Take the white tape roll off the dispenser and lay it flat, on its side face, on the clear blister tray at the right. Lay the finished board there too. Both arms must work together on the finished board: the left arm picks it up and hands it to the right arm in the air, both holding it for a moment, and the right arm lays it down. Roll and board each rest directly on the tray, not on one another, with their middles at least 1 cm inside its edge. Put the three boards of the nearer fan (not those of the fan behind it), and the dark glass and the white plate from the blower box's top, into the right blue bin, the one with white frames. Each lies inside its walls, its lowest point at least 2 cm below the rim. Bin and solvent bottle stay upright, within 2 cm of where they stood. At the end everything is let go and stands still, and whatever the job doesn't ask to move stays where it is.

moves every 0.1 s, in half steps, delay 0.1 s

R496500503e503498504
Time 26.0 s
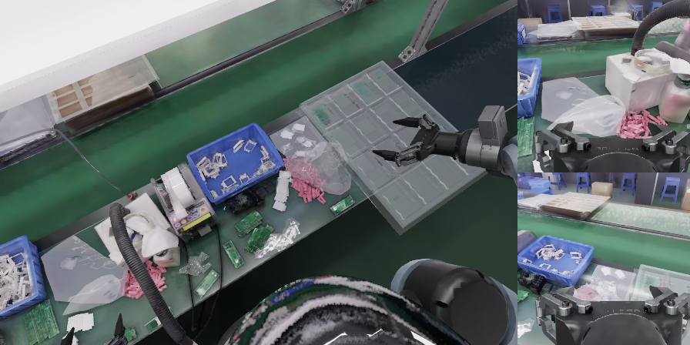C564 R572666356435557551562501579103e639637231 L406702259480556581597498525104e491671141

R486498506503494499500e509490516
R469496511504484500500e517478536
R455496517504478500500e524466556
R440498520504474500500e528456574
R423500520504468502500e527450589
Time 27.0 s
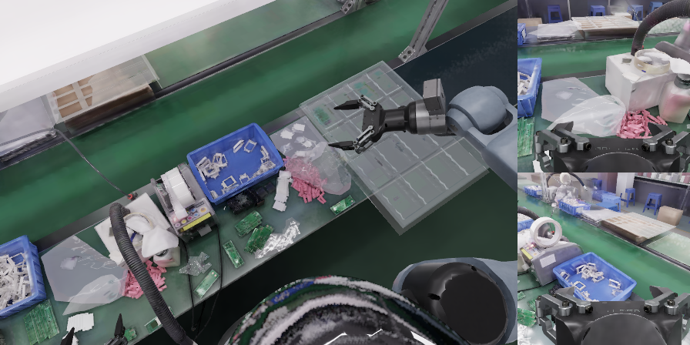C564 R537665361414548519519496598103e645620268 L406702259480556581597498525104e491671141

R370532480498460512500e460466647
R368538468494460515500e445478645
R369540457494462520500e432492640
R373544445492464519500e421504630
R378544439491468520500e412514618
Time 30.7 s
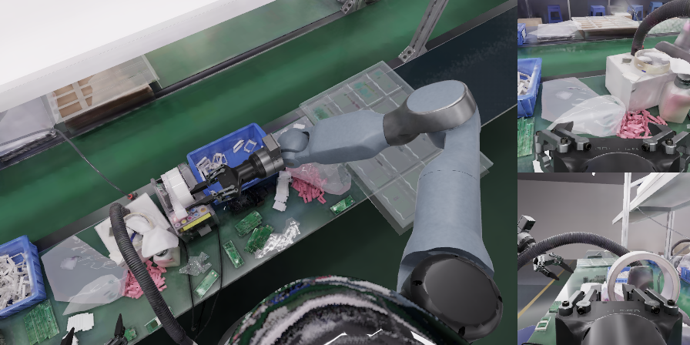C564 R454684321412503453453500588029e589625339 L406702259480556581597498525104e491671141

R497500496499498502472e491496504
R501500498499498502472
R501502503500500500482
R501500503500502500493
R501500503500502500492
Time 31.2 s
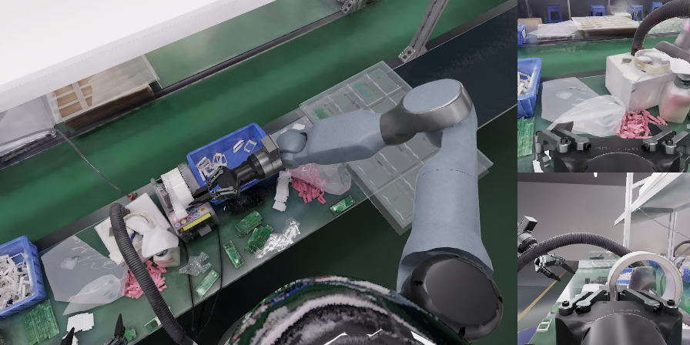C564 R454684320412503452452500588009e588625340 L406702259480556581597498525104e491671141

R502500501500500500492
hold
hold
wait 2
R508480506
R517458511
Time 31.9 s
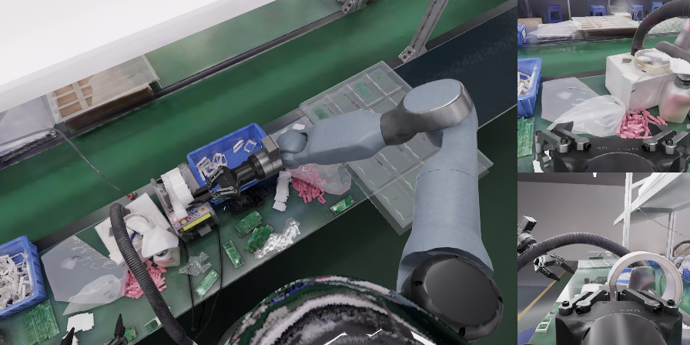C564 R454684321412503452452500588009e589624339 L406702259480556581597498525104e491671141

R532442524506500489492
R544438533512498477492
R553436542518500475492
R555442541519500474492
R558448540518498471492
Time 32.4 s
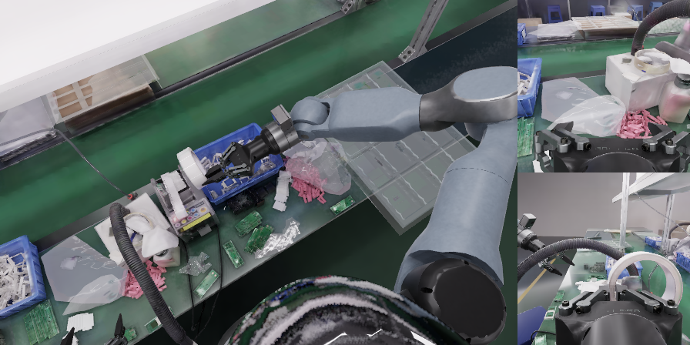C564 R465672329414522453452501588009e602611334 L406702259480556581597498525104e491671141

R554446543518498471492
R555446545517500473492
R557448546519500474492
R556448548520500472492
R553446549520500472492
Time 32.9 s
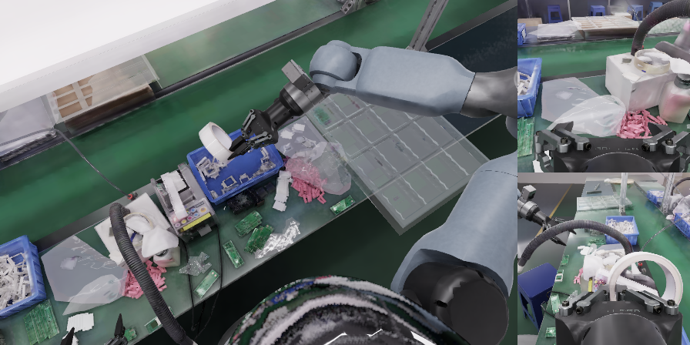C564 R481661340426552458452502588009e612601326 L406702259480556581597498525104e491671141

R528460533512500486492
R504482514
hold
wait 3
R510520519502502496492e499500502
R543572577513508489492e494498503
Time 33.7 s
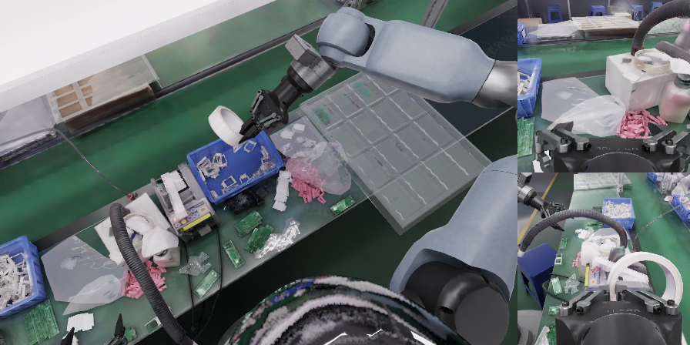C564 R487656346431562462452500588009e613598324 L406702259480556581597498525104e491671141

R599638646525514475492e489496508
R668686690533516459492e485496510
R618618622520512472492e489498508
R663620619521508466492e489498508
R758650649532498445492e482494513
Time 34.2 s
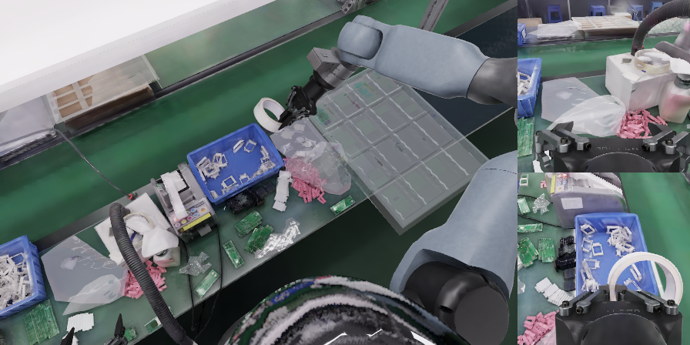C564 R515689378447583482458492590009e611597326 L406702259480556581597498525104e491671141

R703606604518506458492e489498508
R705570583515500460492e489498508
R758562586518488446492e483494511
R699544556510500460492e493500505
R640512534506498472492e494498503
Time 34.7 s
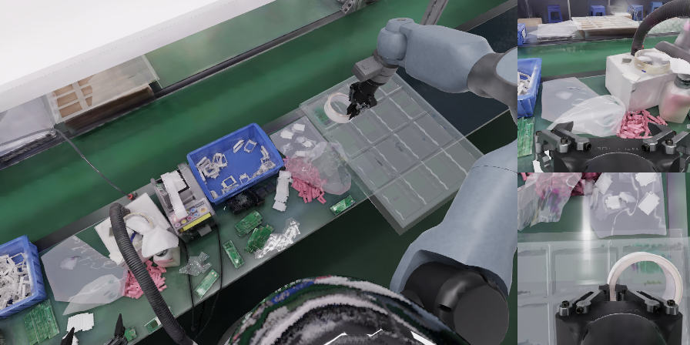C564 R575714403488599497451496587009e607596328 L406702259480556581597498525104e491671141

R610502527505492478492e491496504
R573502516503500486492e497498501
R514498508
R497498505
R496498503
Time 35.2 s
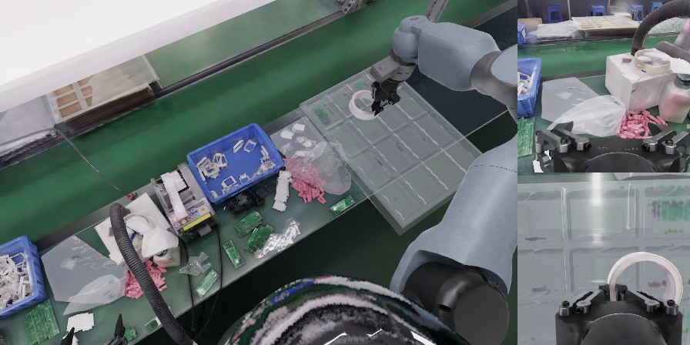C564 R593715407500600500449501586009e606596329 L406702259480556581597498525104e491671141

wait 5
R500504500
R500508500
R501512498
R502510501
R502510501
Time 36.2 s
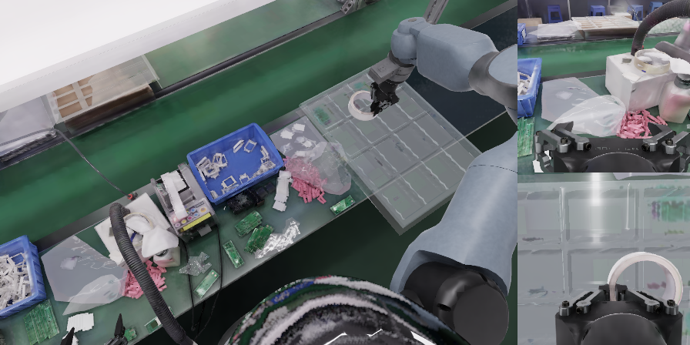C564 R593716407500600500449500586009e606596329 L406702259480556581597498525104e491671141

R500510500
R501510498
R500506500
R500506500
R500506500
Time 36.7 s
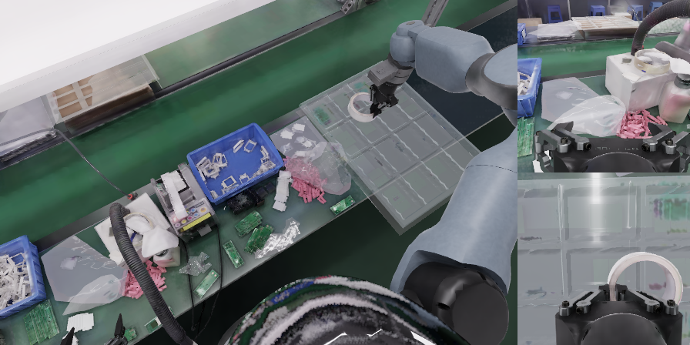C564 R593718407501600500449500586009e605597330 L406702259480556581597498525104e491671141

R500506500
R500506500
R500508500
R501508498
R500506500
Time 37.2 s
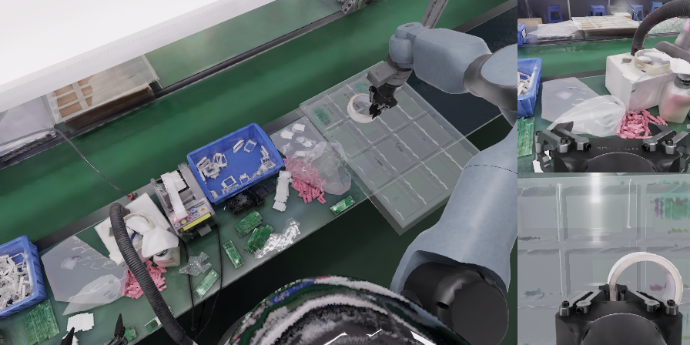C564 R593720407501600500449500586009e605598330 L406702259480556581597498525104e491671141

R500506500
R500508500
R501510498
R500500500
R500500500
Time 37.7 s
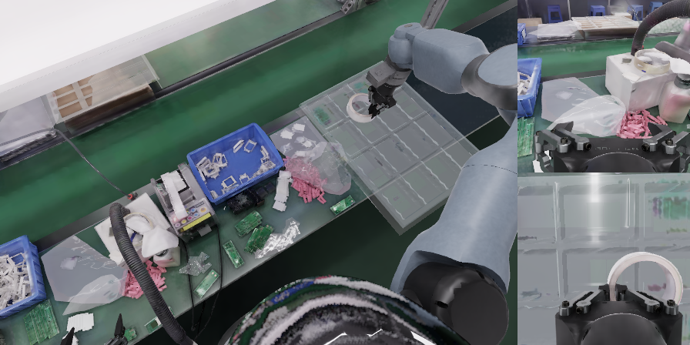C564 R593720408500600501449500586009e604598331 L406702259480556581597498525104e491671141

hold
hold
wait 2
R501502498500500500522
R501502498500500500522
R501500498500500500518
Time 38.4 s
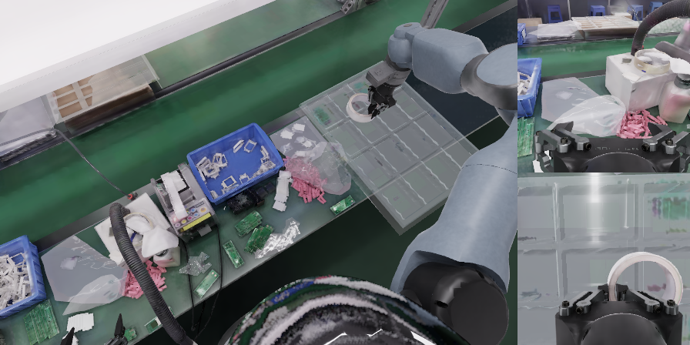C564 R593720408500600500449500586018e604598331 L406702259480556581597498525104e491671141

R503500499500500500506
hold
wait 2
R500476500500500500505
R500452500500500500505
R485426490502494501512
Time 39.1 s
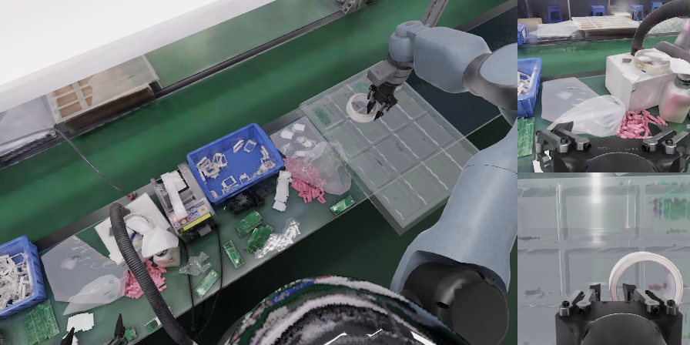C564 R593717407500600500449500586032e605597330 L406702259480556581597498525104e491671141

R473414474500488500510
R448422454499480502514
R434436442501474503510
R430444431498472504514
R429444430499472502510
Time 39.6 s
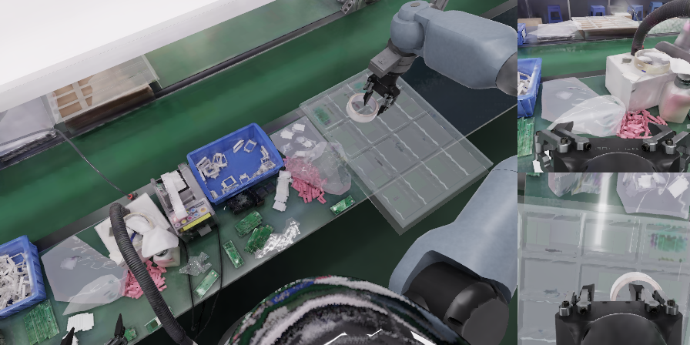C564 R584699398501600500437500577051e615589320 L406702259480556581597498525104e491671141

R429442433499472502514
R430442431499472502510
R434442433502472501514e510468473
R432442432500470500510e502456476
R437442432500470500514
